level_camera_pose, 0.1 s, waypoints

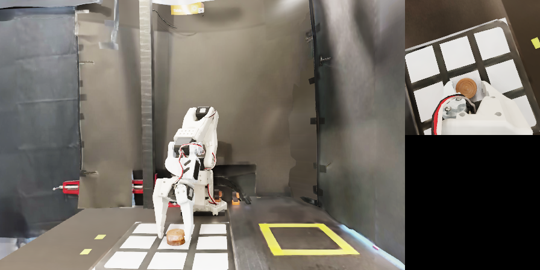R -58 174 453, -17 90 -40, -93 -1 37, 41. Camera 193, 0 2 100, 100 2 0
R485544363483590460407499537041

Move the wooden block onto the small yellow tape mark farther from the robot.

R487544363484590460406499535038
